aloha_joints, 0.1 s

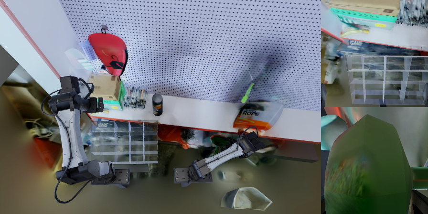R joints -67 170 93 -13 -47 28, 269 -545 91, 68 29 -67, -73 19 -65, 76. L joints 13 76 99 -84 5 11, 272 280 651, 49 2 -87, 2 -100 -1, 98. Camera -155 -42 1314, 53 -1 -85, -2 -100 0
[0.229, 1.329, 1.730, -1.468, 0.092, 0.193, 1.00, -1.174, 2.963, 1.625, -0.233, -0.827, 0.483, 0.78]

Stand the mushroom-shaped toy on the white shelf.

[0.229, 1.329, 1.730, -1.468, 0.092, 0.193, 1.00, -1.200, 2.903, 1.590, -0.268, -0.817, 0.438, 0.36]
